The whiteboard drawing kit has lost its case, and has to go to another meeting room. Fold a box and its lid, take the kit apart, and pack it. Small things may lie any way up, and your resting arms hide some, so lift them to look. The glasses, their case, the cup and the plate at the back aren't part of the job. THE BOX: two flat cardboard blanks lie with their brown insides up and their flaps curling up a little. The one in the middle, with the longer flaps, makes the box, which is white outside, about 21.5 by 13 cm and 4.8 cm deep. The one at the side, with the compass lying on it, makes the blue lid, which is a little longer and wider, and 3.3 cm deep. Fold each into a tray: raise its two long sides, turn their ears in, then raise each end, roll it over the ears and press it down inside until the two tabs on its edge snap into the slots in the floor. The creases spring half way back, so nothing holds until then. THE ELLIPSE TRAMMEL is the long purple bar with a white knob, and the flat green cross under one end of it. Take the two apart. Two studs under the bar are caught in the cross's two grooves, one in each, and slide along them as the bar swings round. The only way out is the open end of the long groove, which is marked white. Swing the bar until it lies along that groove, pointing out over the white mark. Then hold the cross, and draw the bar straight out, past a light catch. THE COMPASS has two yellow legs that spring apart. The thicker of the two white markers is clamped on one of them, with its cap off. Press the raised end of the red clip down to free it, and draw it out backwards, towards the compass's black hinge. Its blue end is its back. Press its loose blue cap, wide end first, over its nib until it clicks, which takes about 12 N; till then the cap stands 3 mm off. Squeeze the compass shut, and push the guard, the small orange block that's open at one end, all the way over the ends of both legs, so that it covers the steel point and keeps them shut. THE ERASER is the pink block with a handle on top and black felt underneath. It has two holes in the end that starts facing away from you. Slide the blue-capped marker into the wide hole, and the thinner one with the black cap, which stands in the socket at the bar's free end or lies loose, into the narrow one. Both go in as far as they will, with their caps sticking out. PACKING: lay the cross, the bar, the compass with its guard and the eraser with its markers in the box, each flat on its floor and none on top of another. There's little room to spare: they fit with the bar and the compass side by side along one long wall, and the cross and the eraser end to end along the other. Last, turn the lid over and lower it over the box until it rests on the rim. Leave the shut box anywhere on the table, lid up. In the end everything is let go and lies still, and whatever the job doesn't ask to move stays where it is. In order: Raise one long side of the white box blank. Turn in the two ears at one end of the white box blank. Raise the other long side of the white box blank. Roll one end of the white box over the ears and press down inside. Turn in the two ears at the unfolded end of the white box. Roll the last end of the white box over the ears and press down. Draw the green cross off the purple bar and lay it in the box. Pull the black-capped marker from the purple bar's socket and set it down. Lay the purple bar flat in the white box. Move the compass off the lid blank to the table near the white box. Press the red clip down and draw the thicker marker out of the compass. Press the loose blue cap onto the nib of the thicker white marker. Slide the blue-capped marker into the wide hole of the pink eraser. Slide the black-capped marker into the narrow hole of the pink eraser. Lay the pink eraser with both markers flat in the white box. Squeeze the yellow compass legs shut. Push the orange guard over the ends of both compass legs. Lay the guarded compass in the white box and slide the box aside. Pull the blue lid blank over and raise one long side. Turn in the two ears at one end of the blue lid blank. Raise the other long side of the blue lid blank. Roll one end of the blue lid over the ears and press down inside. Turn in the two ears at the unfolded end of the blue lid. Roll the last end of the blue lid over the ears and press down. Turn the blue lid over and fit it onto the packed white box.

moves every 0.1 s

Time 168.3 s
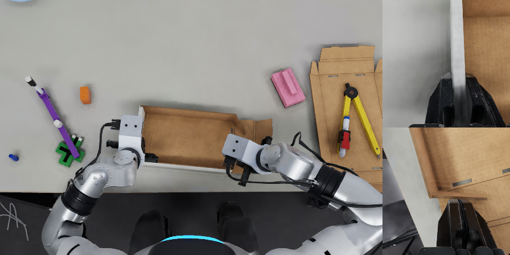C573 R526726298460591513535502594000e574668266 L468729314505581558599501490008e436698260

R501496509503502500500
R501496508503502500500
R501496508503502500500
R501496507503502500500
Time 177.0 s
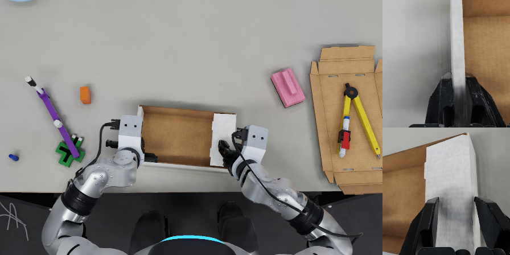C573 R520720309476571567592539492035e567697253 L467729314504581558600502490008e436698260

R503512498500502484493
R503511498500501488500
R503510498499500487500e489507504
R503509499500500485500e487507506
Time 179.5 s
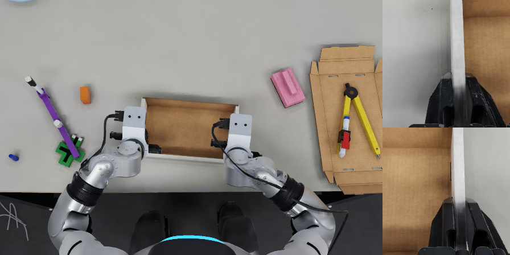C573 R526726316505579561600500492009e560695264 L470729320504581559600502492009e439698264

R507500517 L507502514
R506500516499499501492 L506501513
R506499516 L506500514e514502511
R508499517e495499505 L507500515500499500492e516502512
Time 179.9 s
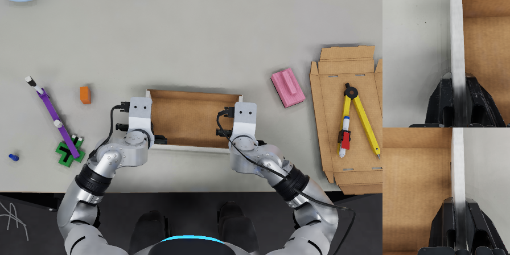C573 R529727321504580560600500493009e560693267 L473729325503581558600502493009e443698268

R505499511e494503502 L503499509
R505498511 L502497509
R504498511 L504498509
R504499511501500500492 L504498509
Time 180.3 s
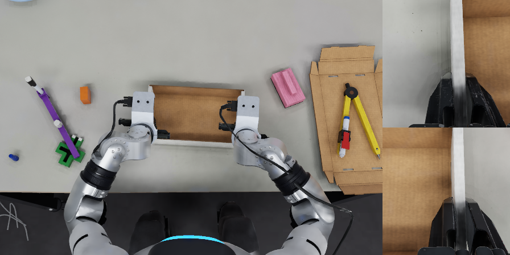C573 R530727325503580560600501494009e559693268 L474729328502582558600501494009e446698271

R504498510 L504499508
R504498510 L504499508
R505499510e494502503 L505499508
R504499508e493503502 L504499507
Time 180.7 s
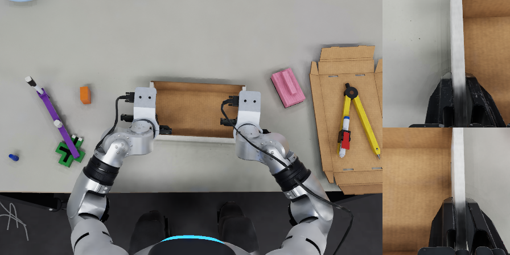C573 R531727327503580560600501495009e558692269 L475729330502581558600501494009e447697272

R504498506 L503499504
R503498503 L503499502e506502501
R502498502500501500520 L502499501500500501520e505502501
R501498502500501500520 L500498501500500501520
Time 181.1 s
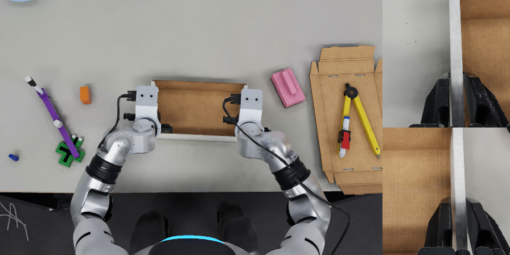C573 R532727328503580560600501494013e558693269 L476729331503581558600501495013e449697273

R499498501500500500515 L499499500500500501515
R498497501
R499497501 L499498501
R499497501
R499497501
R499497501
R499497501
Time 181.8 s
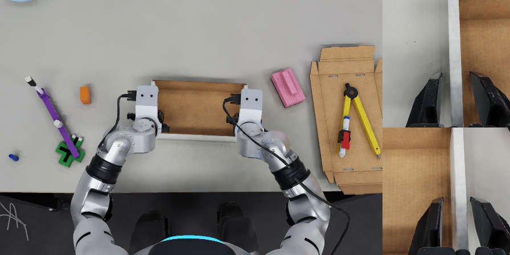C573 R532727328503580559600501493028e558693269 L476729331503581558600500495028e449697273

R499497501
R499497501
R499498501
hold
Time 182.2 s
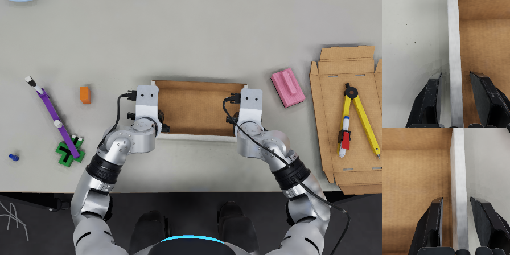C573 R531727328503580560600501494028e558692270 L476729331503581558600501494028e449697273

hold
R500484500 L500485500
R500469500 L500470500
R498466496502495501522 L492465493501503500540
R498470491502491502522 L482470485501505500540
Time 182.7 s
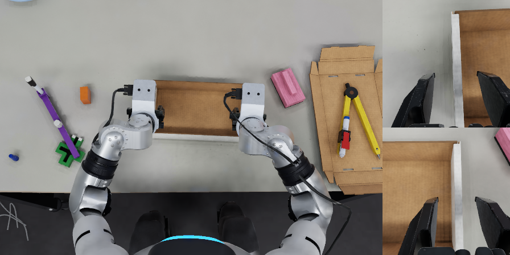C573 R531717328501579561600501497043e559690271 L474720330502581559600502493053e447694274

R497482489503488503512 L472483480501508500540
R495492488503486503500e507505490 L471493478500511499520
R496498488503486503500e506509488 L469498477501512499508
R499498494503491501500 L481498485501509499500
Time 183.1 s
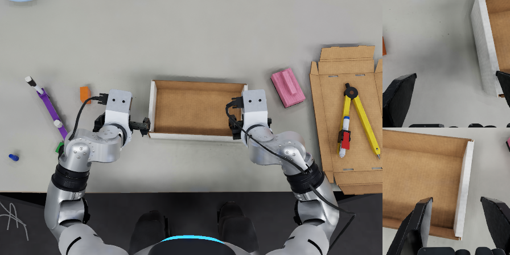C573 R529714324488577563599505513050e562691268 L462717323509581558598501482082e437692268

R501498495504492501500 L478498486498506501500e476484484
R500500492503490502500 L472500483494504502500e474475484
R500501490504488502500 L465503477490503503500
R500500493503492501500 L483504483492504499500
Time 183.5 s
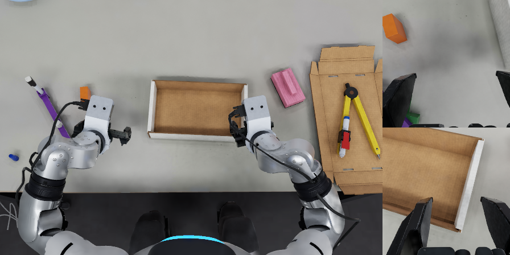C573 R528714321478574564596507525050e564692265 L452717318510584553597503477082e429685262

R500500494503492501500 L479503483494504499500
R499501492503490502500 L470502482496505500500e486487478
R500502490503488502500 L459501479497505503500e481479470
R501501493503492501500 L472498487499504503500
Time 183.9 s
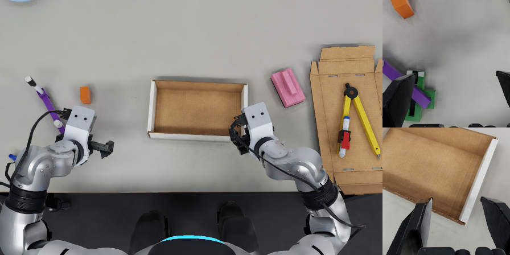C573 R527714318467571563592509538050e567692261 L443718311513588546595501470082e424680255

R501500494503492500500 L475498489500504501500
R500501492503490501500 L471498485499505500500
R500501490503489502500 L459498482499505503500e490463469
R500500494503493502500 L475495492501505502500e495473481
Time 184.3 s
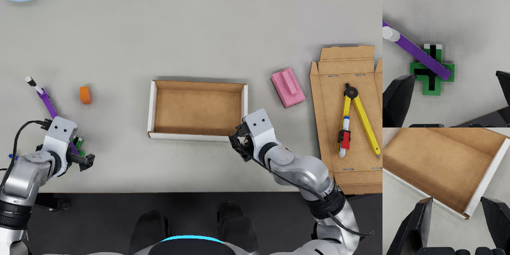C573 R526714314458568560586509549050e570691257 L433719304516590540594500465082e420672247

R499500494504491502500 L477499494502506501500
R499501491504488502500 L472505490501506500500
R500502490504488501500 L466507487500505503500
R498501488504486503500 L478498499503504503500
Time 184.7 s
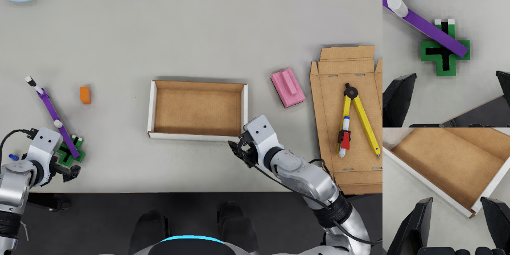C573 R525714311448564556578510562050e574689253 L425722299520590538591498458082e419668242

R497501486505483504500 L488494504503502503500
R497501484506481504500 L493496502
R495500484507480504500 L493498500
R496500484507480504500 L494498500
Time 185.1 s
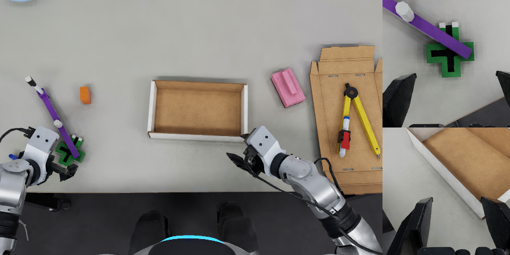C573 R523713305432557546561509579050e577686247 L424721300520590539590499457082e419667241

R498501484507480504500 L493499500
R498502483506480503500 L494499500
R498502483506480503500 L494499500
R499503482506480503500 L494499499
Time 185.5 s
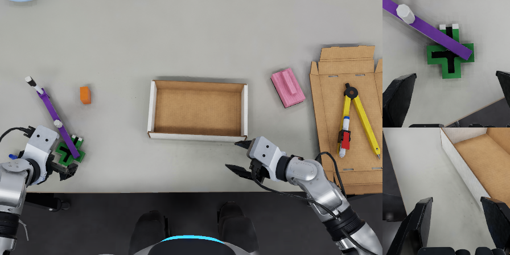C573 R521713300419549532539505592050e578685244 L425721301520589540590499457082e419667242

R500504482505481503500 L494500498
R501505488503487501500 L493500498
R501508492502492501500 L493499499
R501511494501495501500 L493498500
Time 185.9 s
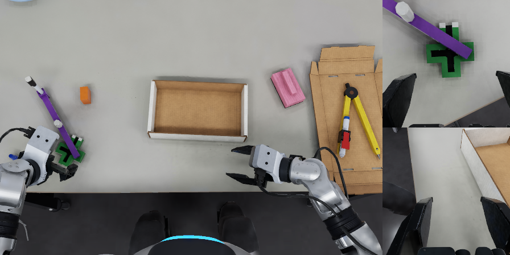C573 R521713296413545521524501597050e577686244 L425721300520590540590499457082e419667241

R501512495501496501500 L494499500
R502512495500496500500 L494499500
R502512494500496500500 L494499499
R502512494500496500500 L494500498
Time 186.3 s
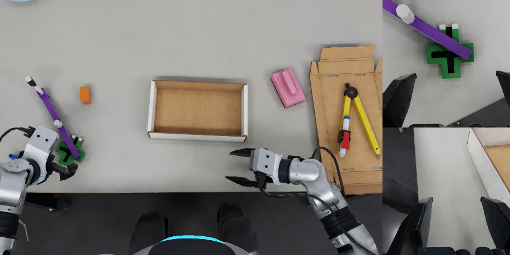C573 R520716295412544517519499598050e576688244 L425721300520590540590499457082e419667242

R501510495500497500500 L493500499
R502508496 L493499500
R502506497 L494499499
R502505498 L493500498
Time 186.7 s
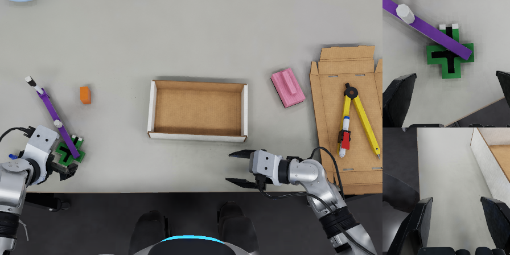C573 R520718294411543515516498599050e576689244 L425721300520590540590499457082e419667242

R502504498 L493499498
R502504498 L493499500
R502503498 L494499500
R502503498 L494499499
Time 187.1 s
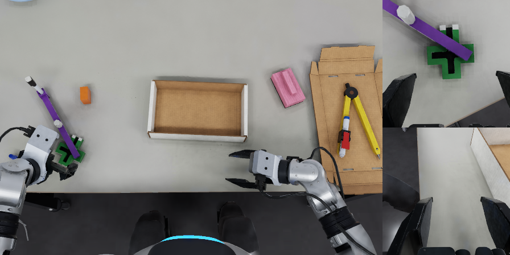C573 R520718294411543515516499599050e576689244 L425721301520589540590499457082e419667242

R502503498 L493500498
R502503498 L494499499
R502503498 L494498500
R502503498 L494499499
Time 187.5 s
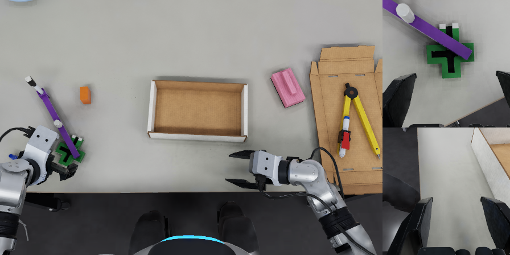C573 R520718294411544515516499599050e576689244 L425721300520590540590499457082e419667242

R501502499 L494499499
R501502499 L493499499
L493499499
L493499499
L494499499
L494499499
L494499500
L493499499
L493499499
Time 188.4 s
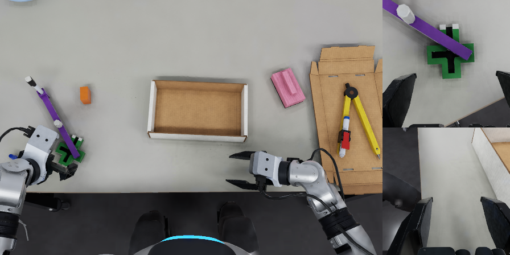C573 R521719293411544515516500599050e576689244 L425721300520590540590499457082e419667242

L494500498
L494499500
L494499500
L494499499
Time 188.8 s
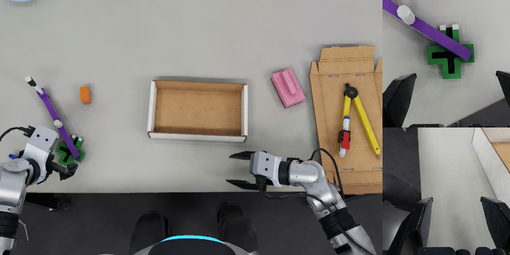C573 R521719293411544515516500599050e576689244 L425721301520589540590499457082e419667242

L494500498
L494500498
L494499499
L494499499
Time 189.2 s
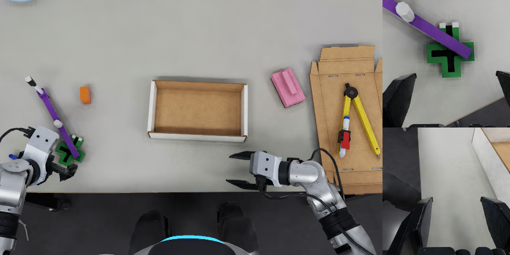C573 R521719293411544515516500599050e576689244 L424721300520590540590499457082e419667241

L495508501500498502461
L496515502500498502461
L496518500499498502476
L494518498498498502495
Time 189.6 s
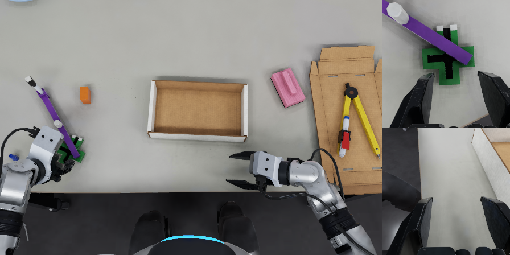C573 R521719293411544515516500599050e576689244 L426725301521589540590498457044e419670242

L494516498498499502500
L494514499499499502500
L494512498499499503500
L494510498499498503500
